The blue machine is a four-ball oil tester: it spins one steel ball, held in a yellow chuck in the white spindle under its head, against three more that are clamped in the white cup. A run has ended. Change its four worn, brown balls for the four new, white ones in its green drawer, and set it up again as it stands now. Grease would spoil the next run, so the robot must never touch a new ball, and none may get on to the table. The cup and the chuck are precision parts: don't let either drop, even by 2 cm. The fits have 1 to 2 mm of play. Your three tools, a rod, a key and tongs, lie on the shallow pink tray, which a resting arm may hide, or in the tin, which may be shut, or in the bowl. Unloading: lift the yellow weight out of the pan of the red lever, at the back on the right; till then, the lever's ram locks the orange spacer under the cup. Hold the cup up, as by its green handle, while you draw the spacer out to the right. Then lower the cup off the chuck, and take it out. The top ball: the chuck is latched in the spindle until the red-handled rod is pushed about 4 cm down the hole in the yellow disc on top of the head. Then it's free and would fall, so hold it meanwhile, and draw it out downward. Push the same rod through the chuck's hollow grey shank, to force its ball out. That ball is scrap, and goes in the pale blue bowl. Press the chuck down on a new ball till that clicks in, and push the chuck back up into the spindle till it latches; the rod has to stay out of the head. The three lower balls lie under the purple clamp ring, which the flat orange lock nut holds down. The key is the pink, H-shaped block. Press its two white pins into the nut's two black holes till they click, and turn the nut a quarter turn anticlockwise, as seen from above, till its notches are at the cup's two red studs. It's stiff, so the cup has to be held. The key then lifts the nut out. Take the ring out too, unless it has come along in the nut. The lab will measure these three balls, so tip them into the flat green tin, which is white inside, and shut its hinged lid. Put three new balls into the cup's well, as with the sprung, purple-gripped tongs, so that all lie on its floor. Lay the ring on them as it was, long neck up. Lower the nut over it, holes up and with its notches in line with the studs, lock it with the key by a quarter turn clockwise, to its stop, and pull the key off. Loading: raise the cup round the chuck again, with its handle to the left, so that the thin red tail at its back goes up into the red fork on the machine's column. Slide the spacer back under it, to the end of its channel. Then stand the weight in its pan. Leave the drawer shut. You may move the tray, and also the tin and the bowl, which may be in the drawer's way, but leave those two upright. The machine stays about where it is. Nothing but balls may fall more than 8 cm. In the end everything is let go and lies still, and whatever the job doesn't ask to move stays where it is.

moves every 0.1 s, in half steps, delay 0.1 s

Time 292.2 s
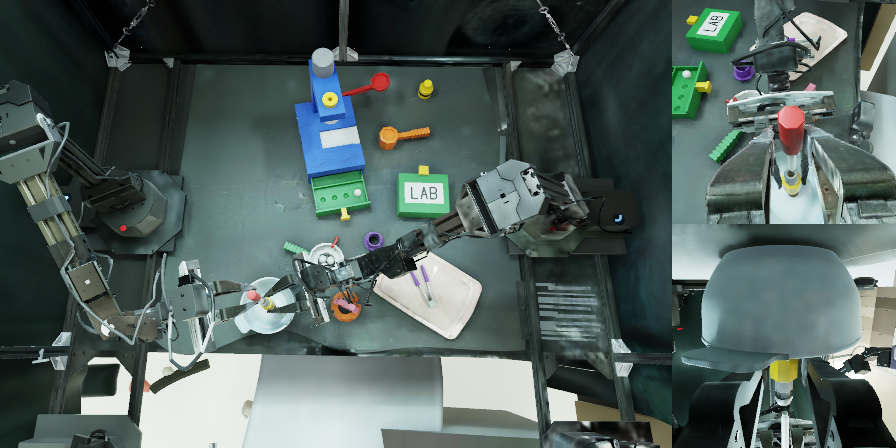C574 R465727271406514468532499405023 L467691271587544523525502403015

hold
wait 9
L500476506501500504490
L500452515503502509490
L497472537502508520490
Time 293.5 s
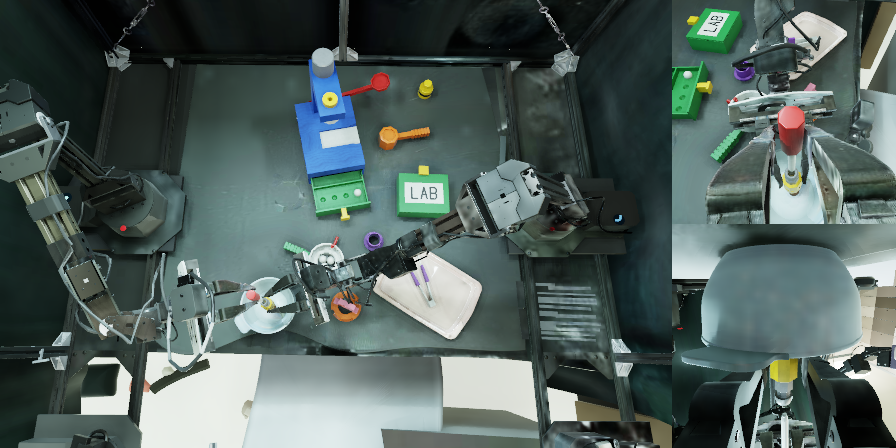C574 R465727271406514468532499405023 L467688271586546523523505403015

L496510561503510530490
L497524551501506523490
R502486521 L494538555502508528490
R506474543502500501490 L490546560506512535490
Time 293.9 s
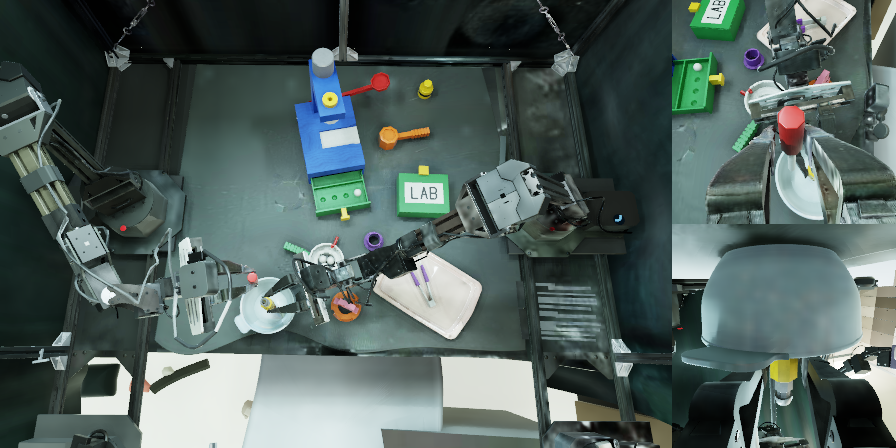C574 R465728271407515468532498405023 L466689279579558519517509402015

R502470542 L495538551505508526490
R501462567502504501490 L496536549501506523490
R507464580502504499490 L491540543503510526490
R512464585 L491540552504508528490
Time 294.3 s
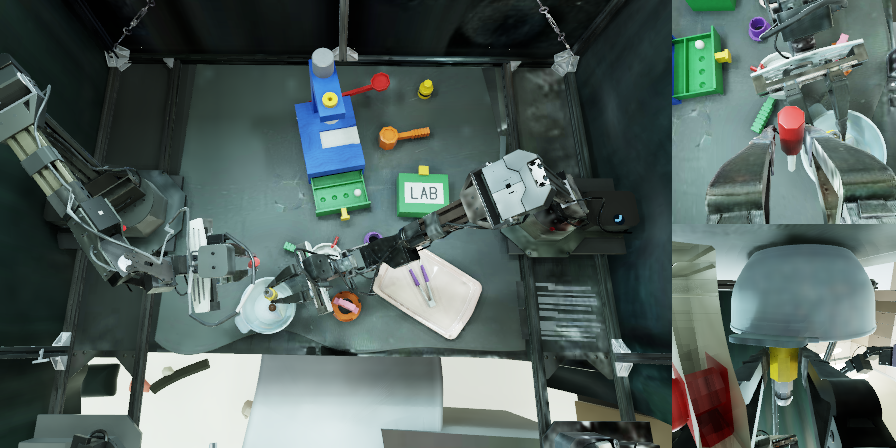C574 R467726277407517467533499406023 L465694287571569516509513401015

R516466593504504499490 L492542556503508530490
R520468592 L490542553503508530490
R522468586504502499490 L491544552502508530490
R529474586505502497490 L489544551502508530490
